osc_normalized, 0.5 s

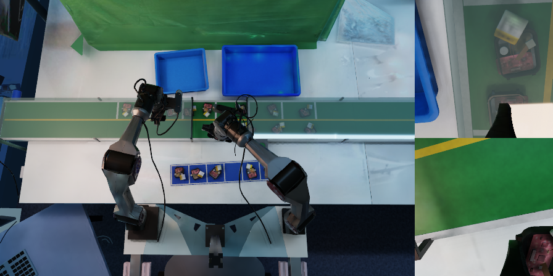R 304 -16 98, 6 6 -100, -22 -97 -7, 42. L 399 215 94, 5 0 -100, -100 4 -5, 52. Camera 13 2 1231, 24 3 -97, 2 -100 -2

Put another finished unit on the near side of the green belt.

[0.161, 0.065, -0.111, -0.006, 0.002, 0.006, 0.82, 0.000, 0.000, 0.000, 0.000, 0.000, 0.000, -0.05]
